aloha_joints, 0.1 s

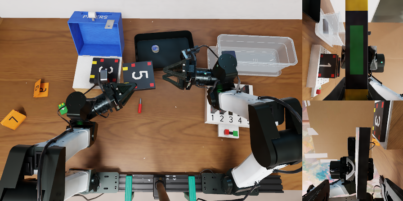R joints 12 108 48 59 -75 89, 355 -16 203, 8 100 0, 0 0 -100, 55. L joints -4 86 18 66 56 -91, 311 96 194, 52 -85 -2, 3 0 100, 14. Camera 62 33 786, 32 0 -95, 1 -100 0
[-0.066, 1.501, 0.319, 1.153, 0.977, -1.590, 0.15, 0.215, 1.877, 0.830, 1.028, -1.303, 1.551, 0.60]

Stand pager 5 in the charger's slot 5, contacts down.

[-0.066, 1.495, 0.325, 1.160, 0.976, -1.588, 0.00, 0.230, 1.874, 0.822, 1.027, -1.285, 1.539, 0.61]
